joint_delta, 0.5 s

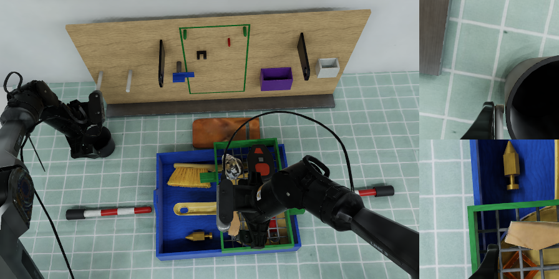R joints 41 88 -55 22 48 -61, 198 -44 123, -1 35 -94, 100 -2 -1, 73. L joints 8 119 -88 -17 61 96, 419 313 58, 7 -23 -97, -98 -20 -2, 84. Camera 12 -9 858, 45 3 -89, 0 -100 -4

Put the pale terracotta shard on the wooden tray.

R500500499500500500501 L316517499912514303459
